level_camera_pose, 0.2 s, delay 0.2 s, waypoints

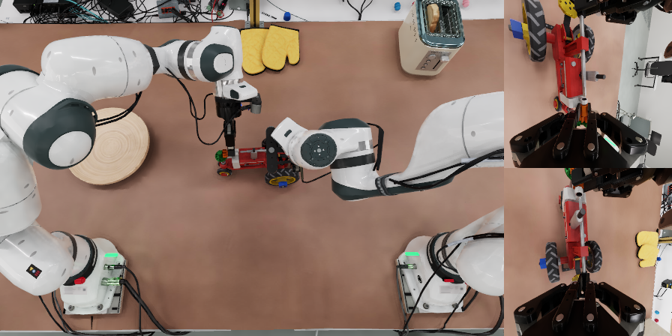R 113 891 403, -4 90 43, -5 -43 90, 12. L -76 889 395, 1 73 -68, 4 -68 -73, 19. Camera 1045, -1 93 36, 100 1 0
R528723351496590543495457590012 L481722349501573432504432427019

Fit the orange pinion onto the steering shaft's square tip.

R525723350496590543494457590000 L482722349501574433504433426000
